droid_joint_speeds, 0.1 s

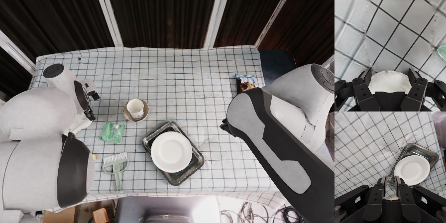R joints -2 -13 2 -142 23 131 58, 463 -203 251, 7 29 -95, -88 46 7, 16. L joints -14 39 26 -112 -27 144 39, 594 370 15, -2 0 -100, -82 -57 1, 66. Camera 233 -17 865, 40 2 -92, 3 -100 -1

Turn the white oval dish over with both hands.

[0.00, 0.00, 0.00, 0.00, 0.00, 0.00, 0.00, 0.81, 0.15, -0.08, 0.00, -0.15, 0.00, 0.07, 0.24, 0.22]
